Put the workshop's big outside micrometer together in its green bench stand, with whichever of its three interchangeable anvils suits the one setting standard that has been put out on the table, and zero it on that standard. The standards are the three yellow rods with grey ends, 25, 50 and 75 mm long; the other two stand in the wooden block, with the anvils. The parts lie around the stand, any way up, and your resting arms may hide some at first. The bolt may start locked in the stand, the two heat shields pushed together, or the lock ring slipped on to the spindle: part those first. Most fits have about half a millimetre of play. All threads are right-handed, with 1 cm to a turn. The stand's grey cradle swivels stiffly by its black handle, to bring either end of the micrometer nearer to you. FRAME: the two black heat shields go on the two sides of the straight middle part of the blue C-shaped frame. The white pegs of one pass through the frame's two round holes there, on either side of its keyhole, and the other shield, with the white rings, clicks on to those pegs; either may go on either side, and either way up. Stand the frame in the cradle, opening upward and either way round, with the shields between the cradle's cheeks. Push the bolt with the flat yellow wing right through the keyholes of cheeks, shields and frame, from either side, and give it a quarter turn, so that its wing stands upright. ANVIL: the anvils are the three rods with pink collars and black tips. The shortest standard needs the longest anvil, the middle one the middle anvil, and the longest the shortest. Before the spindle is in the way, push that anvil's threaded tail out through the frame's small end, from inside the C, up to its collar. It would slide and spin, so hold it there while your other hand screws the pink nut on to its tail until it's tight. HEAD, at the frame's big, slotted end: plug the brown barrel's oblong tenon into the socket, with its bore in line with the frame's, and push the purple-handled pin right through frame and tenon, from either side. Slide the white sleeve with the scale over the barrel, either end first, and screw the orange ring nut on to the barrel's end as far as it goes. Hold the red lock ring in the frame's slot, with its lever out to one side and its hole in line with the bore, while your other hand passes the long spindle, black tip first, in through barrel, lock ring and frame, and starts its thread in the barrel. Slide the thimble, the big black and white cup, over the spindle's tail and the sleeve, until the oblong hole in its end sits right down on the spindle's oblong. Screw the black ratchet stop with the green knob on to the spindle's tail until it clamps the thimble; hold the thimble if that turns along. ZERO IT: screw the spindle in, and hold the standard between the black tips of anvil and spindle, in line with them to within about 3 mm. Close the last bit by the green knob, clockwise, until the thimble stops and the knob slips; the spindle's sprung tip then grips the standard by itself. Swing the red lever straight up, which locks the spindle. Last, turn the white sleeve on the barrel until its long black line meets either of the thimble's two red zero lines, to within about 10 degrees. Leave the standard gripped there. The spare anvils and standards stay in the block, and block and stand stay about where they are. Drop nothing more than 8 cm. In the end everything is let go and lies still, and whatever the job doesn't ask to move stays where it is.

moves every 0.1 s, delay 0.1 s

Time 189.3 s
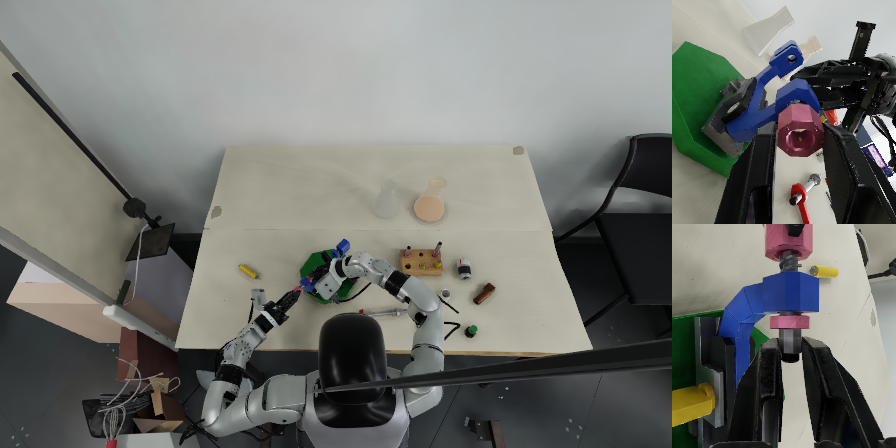C558 R476737362423564510448430548012e546705328 L468736351570500571541419458024e429724274

L496498497e504505494
R500500502 L498497498e504506495
R500500502
R500500502
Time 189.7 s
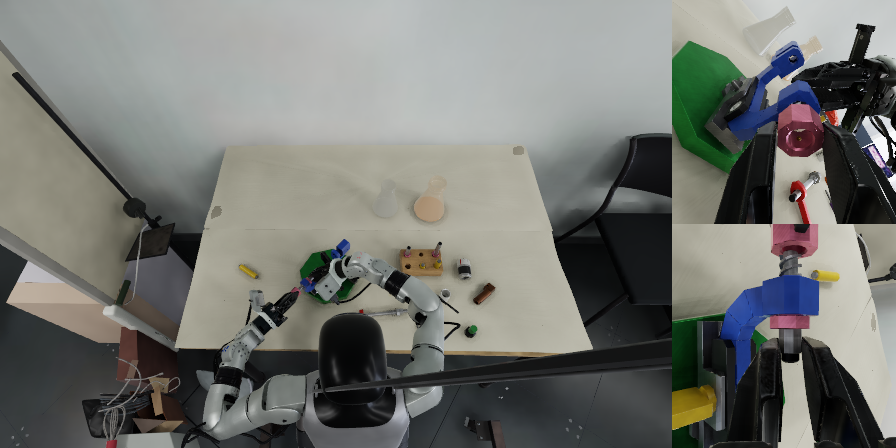C558 R476737361423564509447430548012e546705328 L467736350570500571541419459024e429724273

hold
hold
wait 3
L500500499500499500490
L500500498
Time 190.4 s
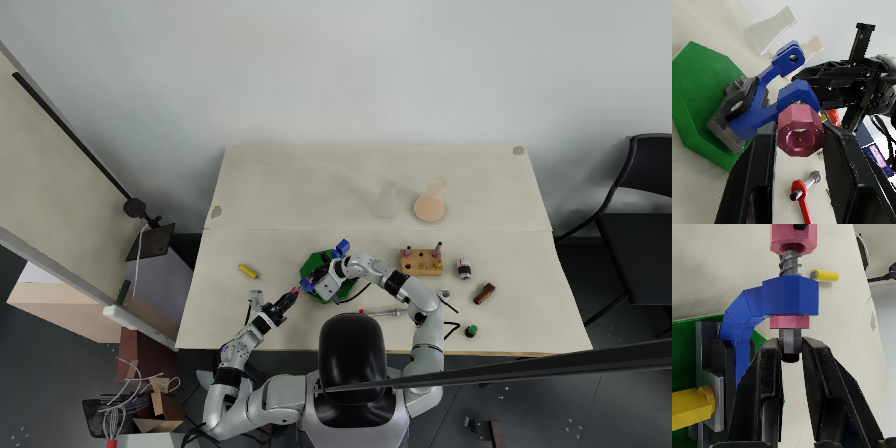C558 R475737361423563509448430548012e546705329 L467736350570500571542419459024e429724272

hold
hold
L501499502
L502499503
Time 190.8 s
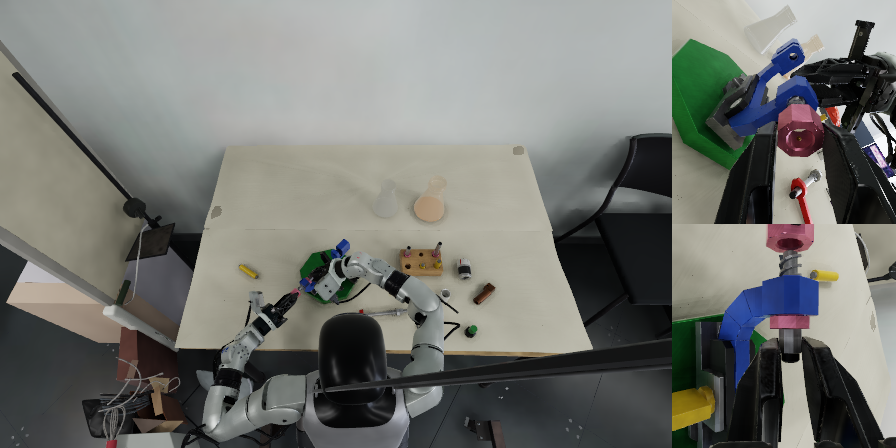C558 R475737361423563509448430548012e546705329 L467736350570500571542419459024e429724272

L503499504e507511502
L505500504e508513502
L504501503
L503501504
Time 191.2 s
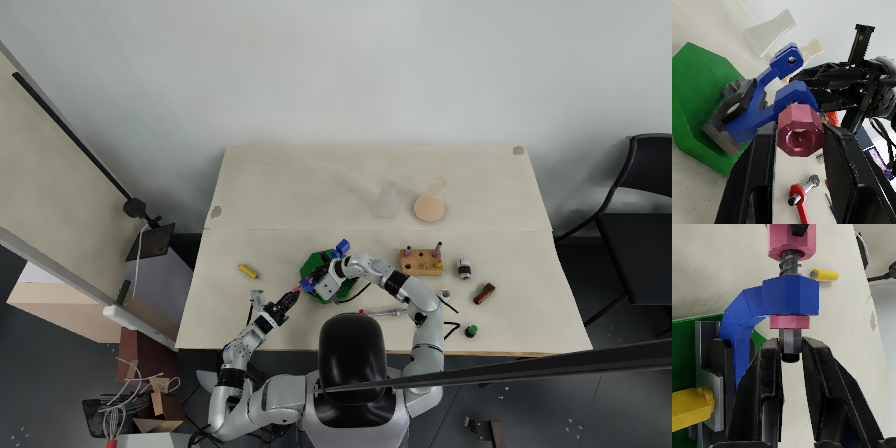C558 R475737362423563510448430548012e546705329 L468736351569500572542419459024e431727272

L503501503
L503501502
L503501501
L502501501
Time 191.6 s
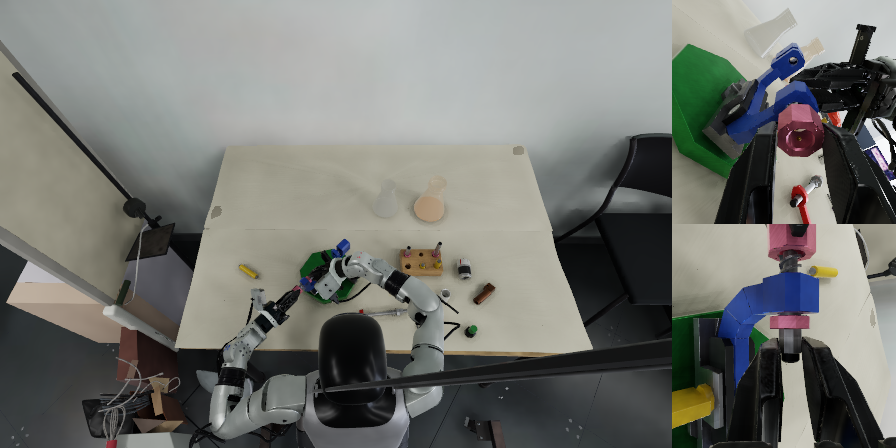C558 R476737362423563511449429549012e546705329 L468736352569500572542419459024e431728273

L502501501
L502501501
L502501501
L502501501
L502501501
L502501501
L502501501
L502501500
L502501501
L500501499
L497501497
L495501495
R501500502 L495499497
R501500502 L497499498
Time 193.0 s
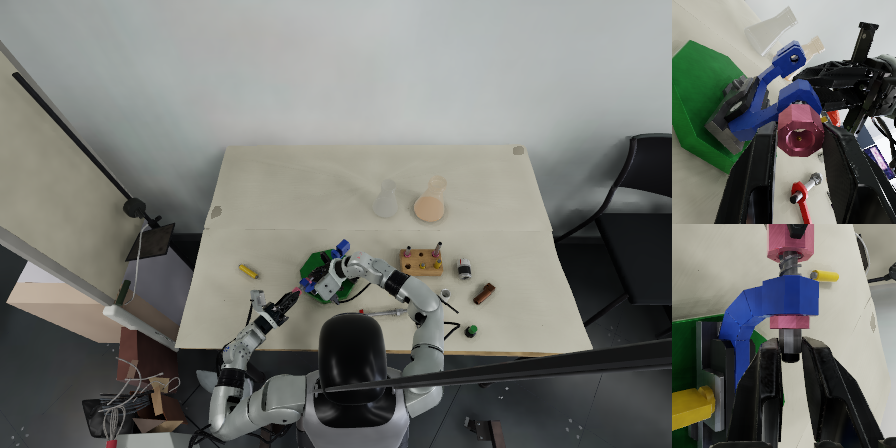C558 R475737361423563509448430548012e546705329 L467736351570500572542419460024e431727272

R501500502 Le502503500
R501501502 Le502503500
R501501502
hold
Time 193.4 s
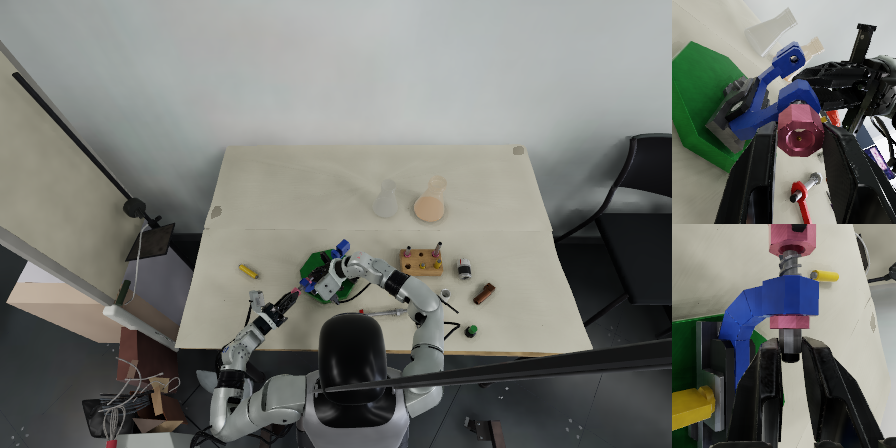C558 R475737361423563509448430548012e546705329 L467736350570500572542419459024e432728272

hold
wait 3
L499500499
L499500498
hold
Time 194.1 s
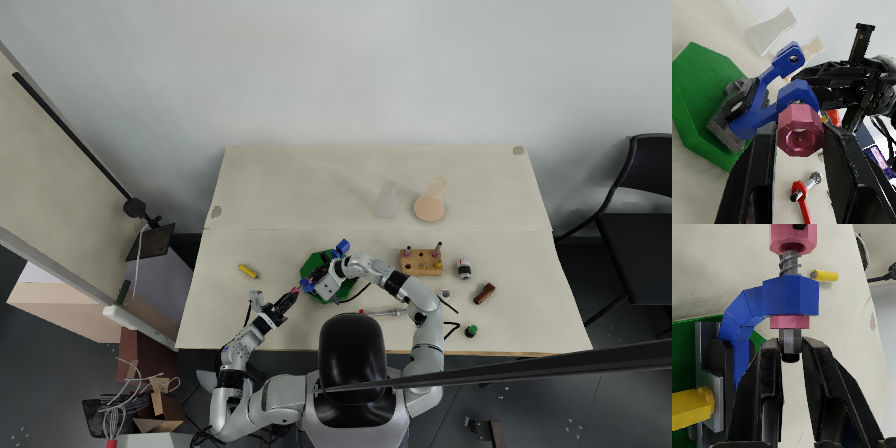C558 R475737361423563509448429548012e546705329 L467736350570500572542419459024e432728272

hold
L501500501
L503500502
L504500504
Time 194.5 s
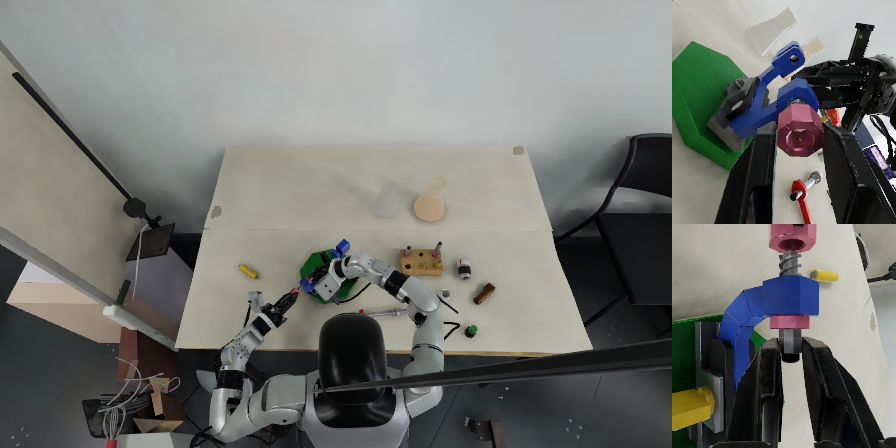C558 R475737361423563509448429548012e546705329 L466736350570500572542419459024e432728272

L505501504e506509504
L505502504e507510504
L504502503
L504502502
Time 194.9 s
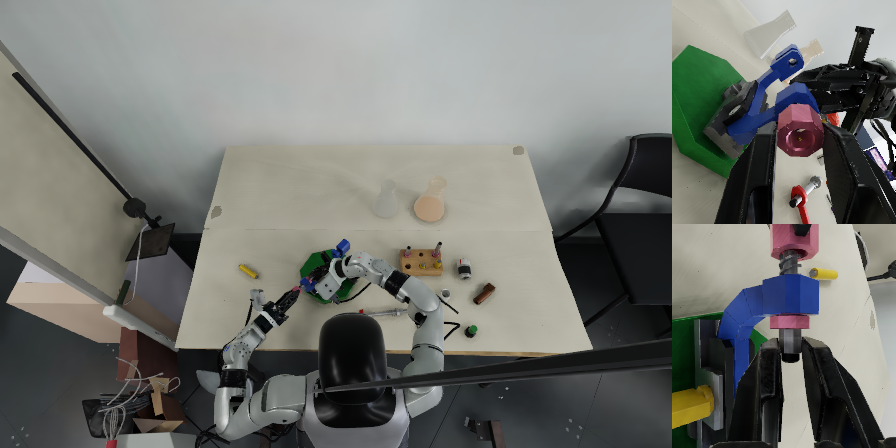C558 R476737362423563510448429548012e546705329 L467736351569499572542419459024e433730273

L504502502
L504501502
L504501501
L503502501
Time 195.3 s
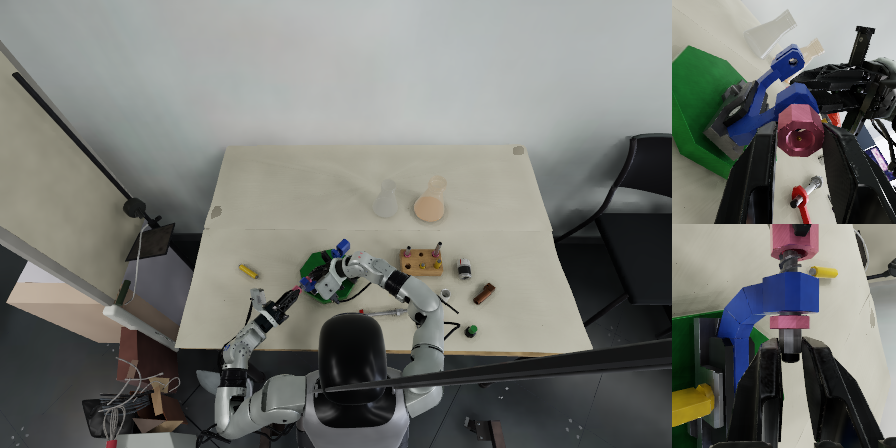C558 R476737362423563510448429548012e546705328 L468736352569500572542419459024e433730273

L503502501
L503502501
L503502501
L503501501
L503501501
L503502501
L503502501
L503502501
L501502499
L499502497
L497502495
L497501496
L498499498
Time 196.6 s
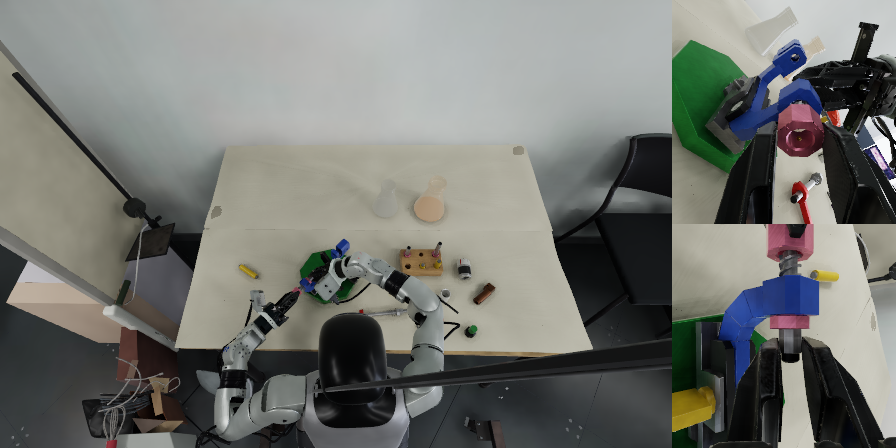C558 R475737361423563509448430548012e546705329 L467736351570500572542419460024e433730272

hold
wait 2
L500500499
L499500498
L499500498
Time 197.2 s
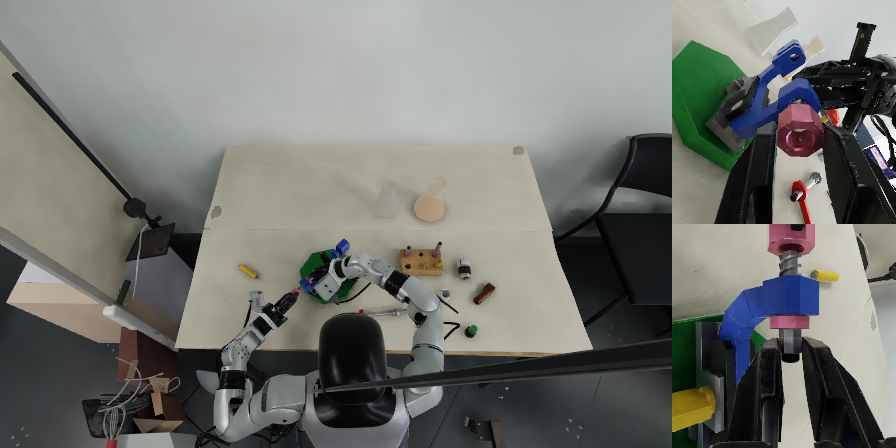C558 R475737361423563509448430548012e546705329 L467736350570500572542419459024e433730272

hold
L501500501
L502500503
L504500504
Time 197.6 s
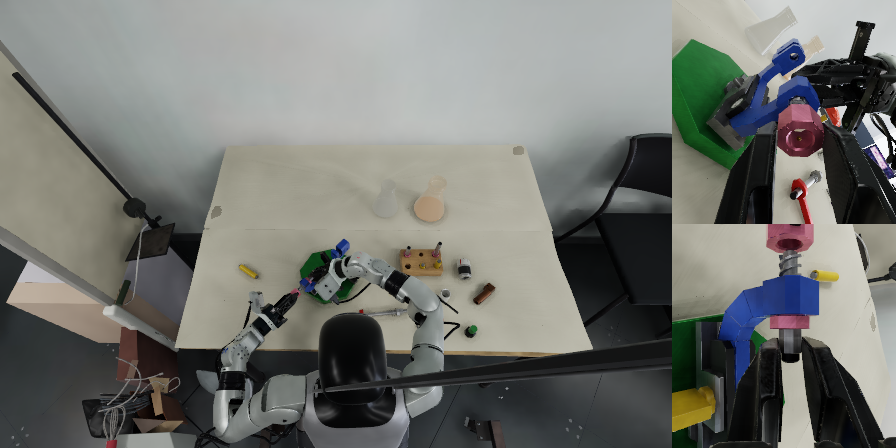C558 R475737361423563509448430548012e546705329 L467736350570500572542419459024e433730271

L505501504e506508503
L505501504e507508503
L504501504
L503500503
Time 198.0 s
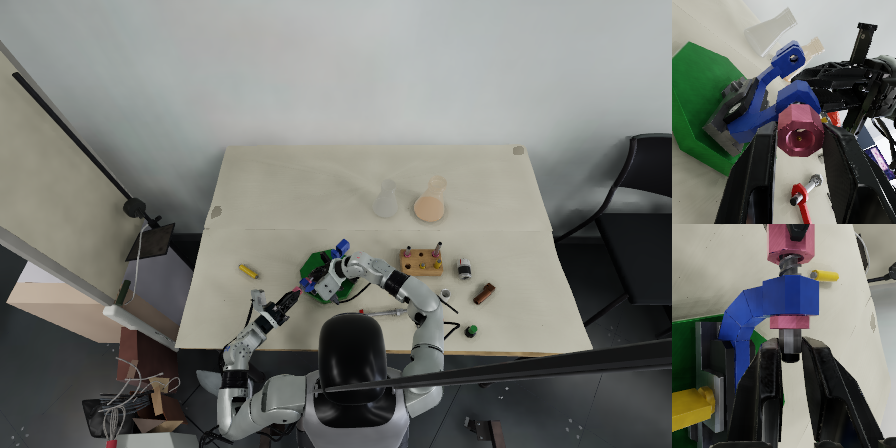C558 R475737361423563509448429548012e546705329 L468736351569500572542419459024e435731273

L502500502
hold
hold
L503500502
L504500504
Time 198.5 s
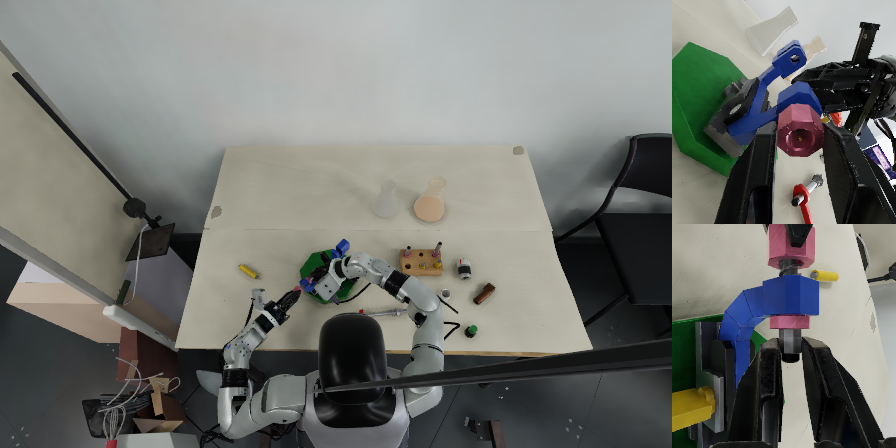C558 R475737361423563509448429548012e546705329 L468736352570501572543419459024e435732273

L503500503
L502500502
L502500501
L502500501
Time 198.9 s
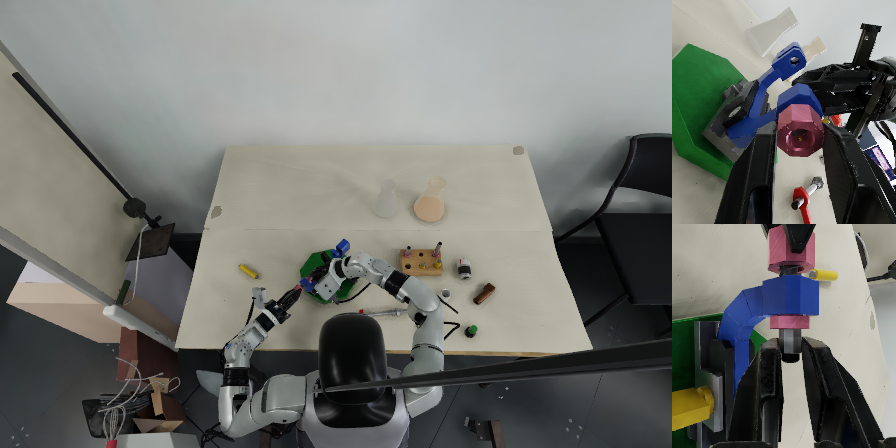C558 R475737362423563510448429548012e546705329 L469736352569501572543419459024e435732274

L502500501
L502500500
L502500500
hold
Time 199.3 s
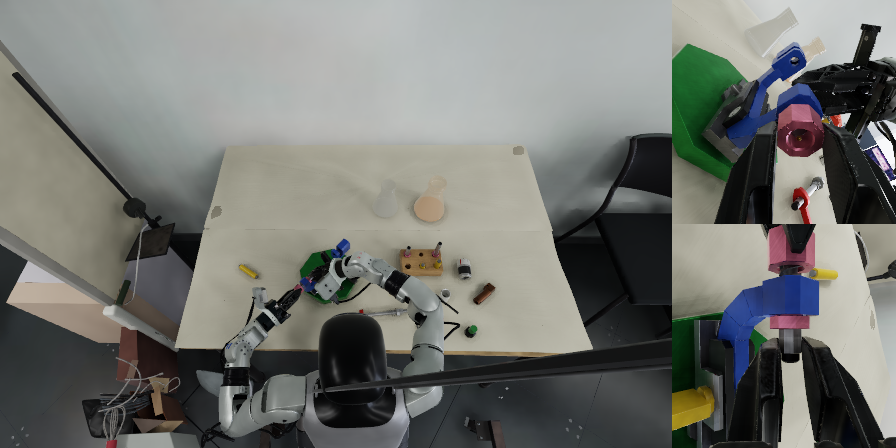C558 R475737362423563510448429548012e546705329 L469736353569500572542419459024e435732274

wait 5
L502500500510500510490
L502499500521500521490
L502499500529500529490
L502499500530500531490
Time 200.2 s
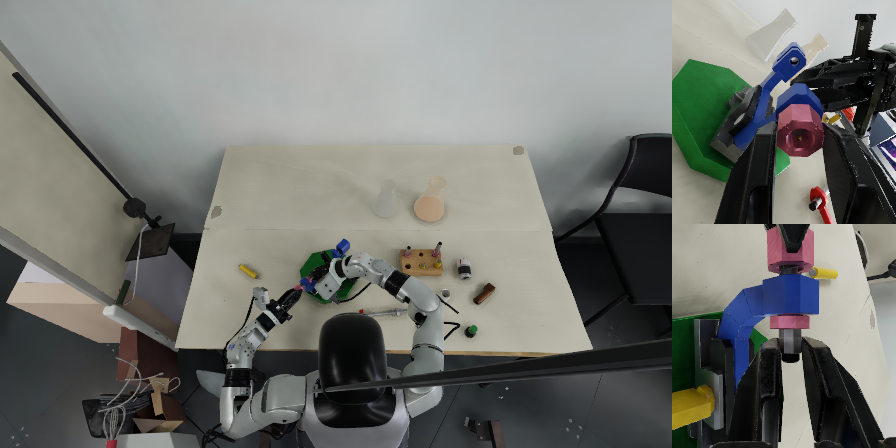C558 R476737362423563510448429548012e546705328 L469736353569500572553432449024e436733273

L502500501531499531490
L502500501531500531490
L502499500531500532490
L502500500531500532490
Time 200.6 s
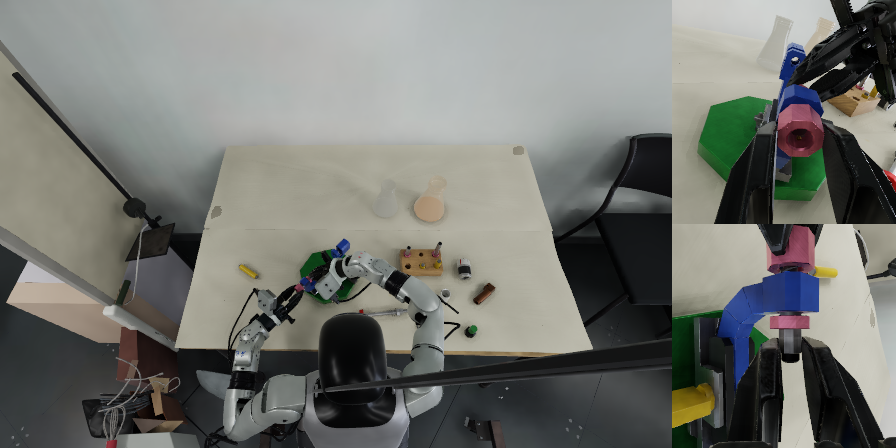C558 R476737362423563510448429548012e546705328 L469736353569501573571478433024e437734272

L502499499531500531490
L502500499531500531490
L502500499531501531490
L502500500531501531490e499500505
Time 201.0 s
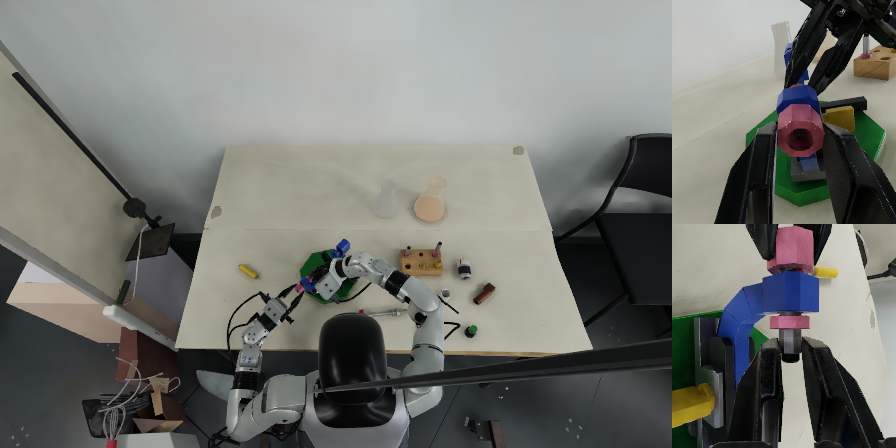C558 R476737362423563510448429548012e546705328 L469736354568502573570529435024e438735272

L502500500531500531490e498499506
L502500499530500531490
L502500499530500531490
L502500500530500532490
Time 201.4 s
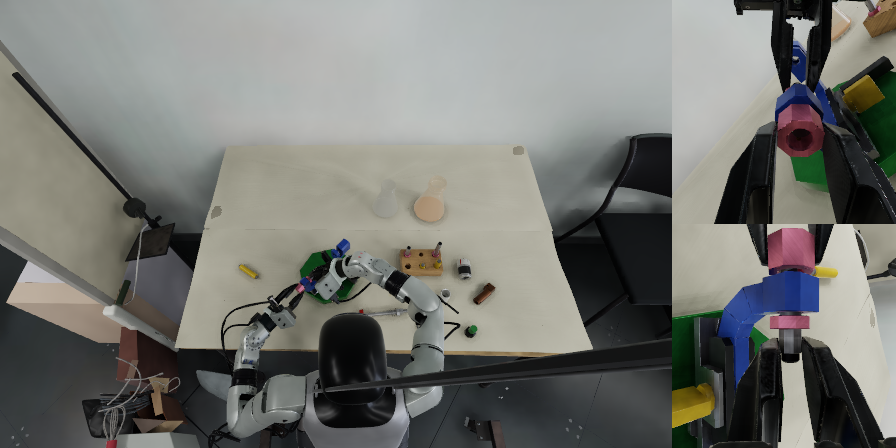C558 R476737362423563510448429548012e546705328 L469736354567501574550573454024e438735274

L502501500530500532490
L502500499530501531490
L502500499530501531490
L502501500530501531490
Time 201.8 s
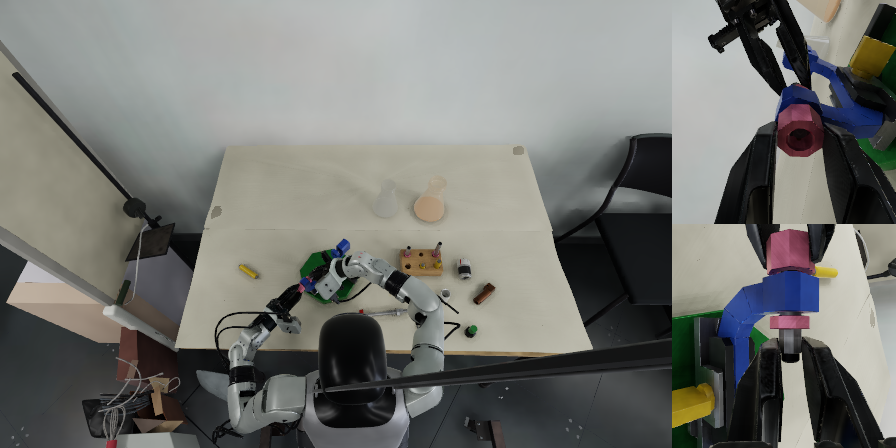C558 R476737362423563510448429548012e546705328 L469736354566501575516598485024e439736276

L502501500530500532490
L502500500530500532490
L501500500530500532490
L502501500530501531490
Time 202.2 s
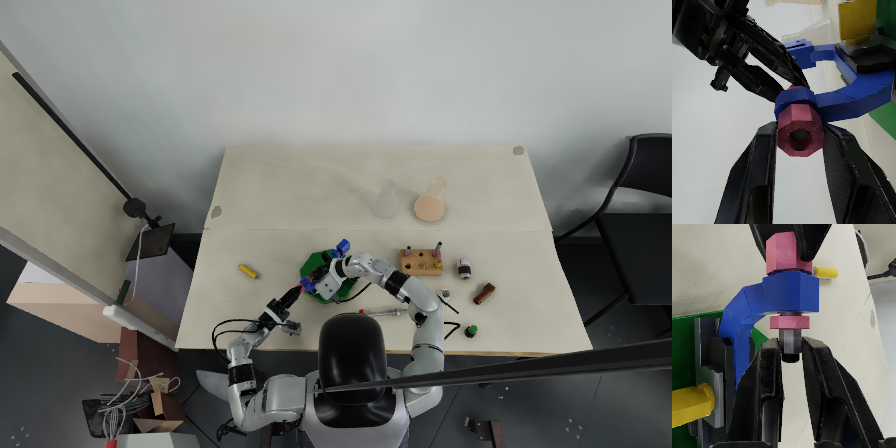C558 R476737362423563510448429548012e546705328 L469736354566500575478596519024e440737277

L502501500520500520490
L502501499510500510490e496497497
L501500499502500503490e496497498
hold
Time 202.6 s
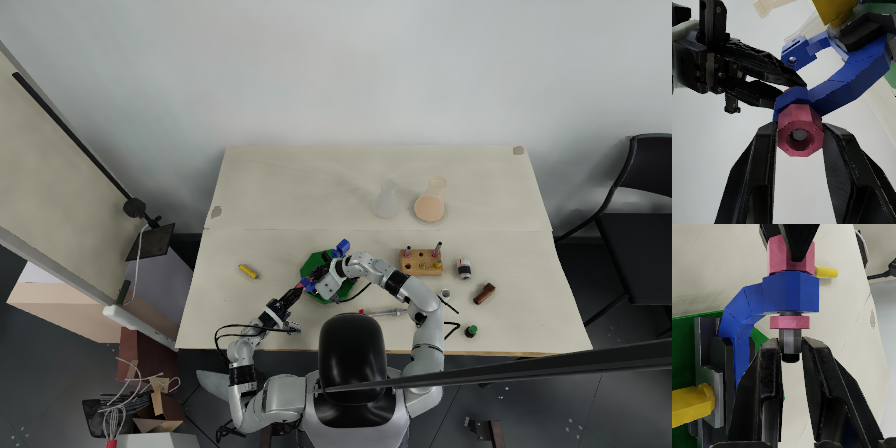C558 R476737362423563510448429548012e546705328 L469735354567499575457582539024e440737276

hold
hold
hold
hold
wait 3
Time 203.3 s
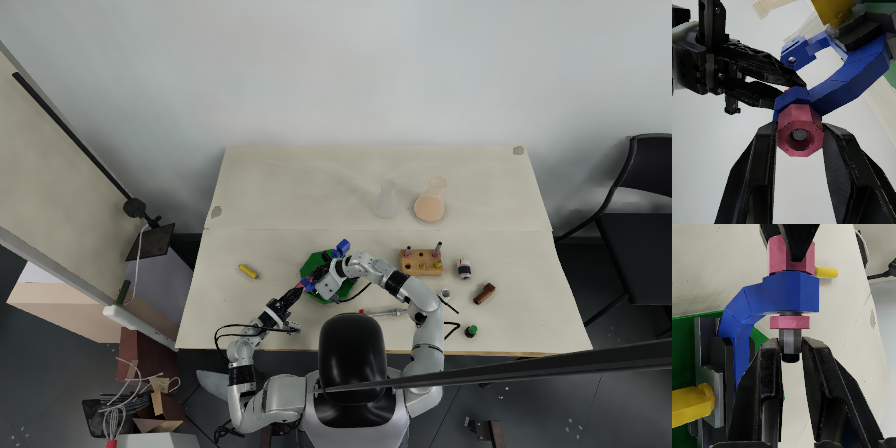C558 R476737362423563510448429548012e546705328 L469735354566500575457582538024e440737276

hold
hold
L501501499500501500517
L501500499500501500517
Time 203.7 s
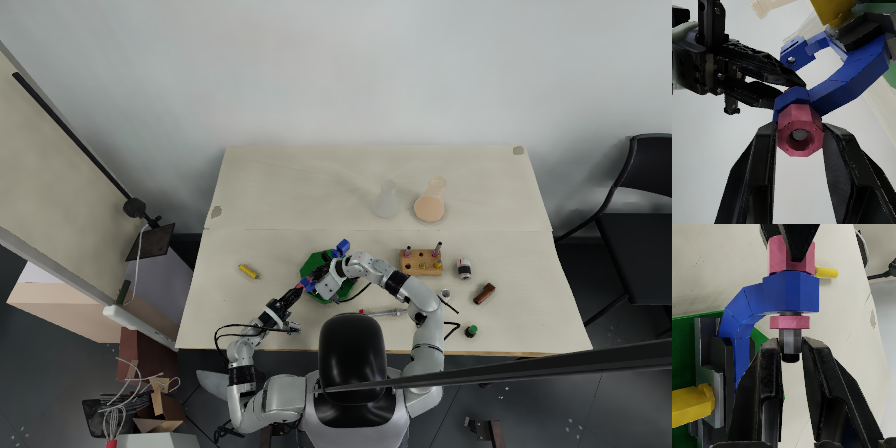C558 R476737362423563510448429548012e546705328 L469735354566500575457582538025e439736276

L501500500500500500513
R501499502 L498499501
R501499502 L498500501
R501500502 L498500501
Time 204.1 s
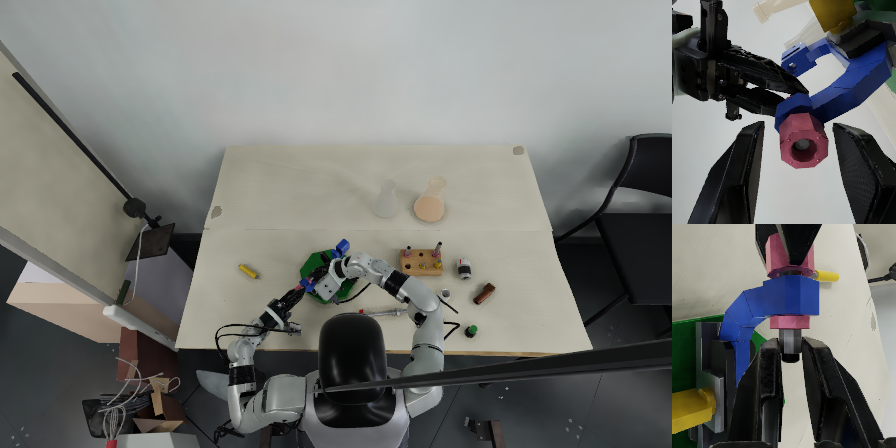C558 R475737361423563509448430548012e546705329 L470736354567500574457582538039e439736276

R501499502 L498500501
R501499502 L498500501499500502500
L499500501497501503500
L500500500485501490500
L500499500474501475500
